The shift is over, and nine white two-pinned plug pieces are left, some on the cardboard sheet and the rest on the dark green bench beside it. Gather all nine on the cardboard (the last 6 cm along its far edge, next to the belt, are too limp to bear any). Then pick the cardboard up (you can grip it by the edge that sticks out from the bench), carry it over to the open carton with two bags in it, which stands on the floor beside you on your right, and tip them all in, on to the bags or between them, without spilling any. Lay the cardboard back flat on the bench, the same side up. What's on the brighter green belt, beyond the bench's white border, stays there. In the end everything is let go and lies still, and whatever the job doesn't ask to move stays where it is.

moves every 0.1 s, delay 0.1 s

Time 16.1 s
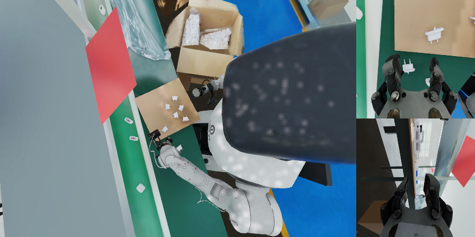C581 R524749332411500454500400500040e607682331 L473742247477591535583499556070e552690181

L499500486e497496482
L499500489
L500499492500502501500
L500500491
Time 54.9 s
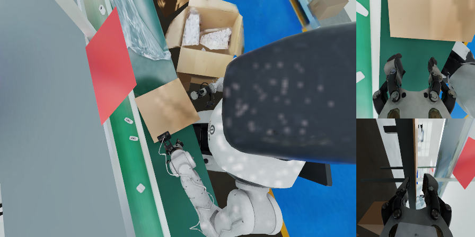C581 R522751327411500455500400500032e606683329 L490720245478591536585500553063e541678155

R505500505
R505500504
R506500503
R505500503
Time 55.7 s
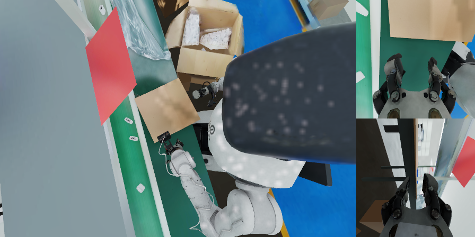C581 R525751329411500455500400500032e607683328 L490720245478591536585500553063e541678155

hold
hold
hold
hold
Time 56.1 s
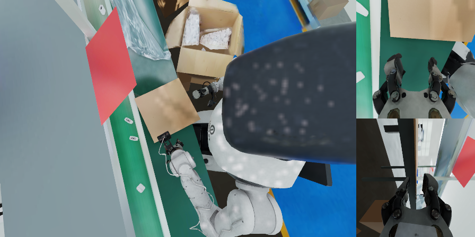C581 R525751329411500455500400500032e607683328 L490720245478591536585500553063e541678155

hold
hold
hold
hold
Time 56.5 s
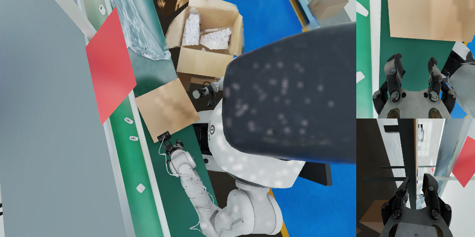C581 R525751329411500455500400500032e607683328 L490720245478591536585500553063e541678155

hold
hold
hold
hold
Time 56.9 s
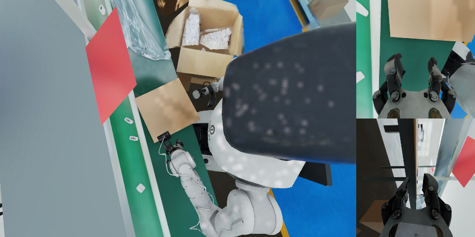C581 R525751329411500455500400500032e607683328 L490720245478591536585500553063e541678155

done
